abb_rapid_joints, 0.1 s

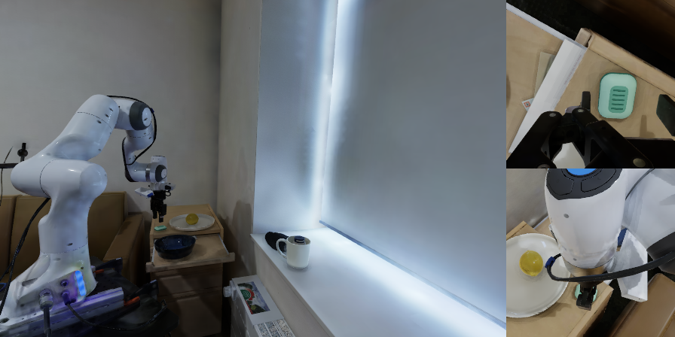R joints 25 38 9 -107 -6 144 44, 520 365 105, -3 3 -100, 13 99 3, 69. Camera -225 -830 568, 79 59 -13, 60 -80 2
MoveAbsJ [25.3,38.0,9.4,-106.6,-6.5,144.1,44.0], vmax, fine, tool0;
g_MoveTo 68.6;

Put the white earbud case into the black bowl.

MoveAbsJ [26.9,38.9,7.7,-104.4,-8.2,142.8,46.9], vmax, fine, tool0;
g_MoveTo 67.9;
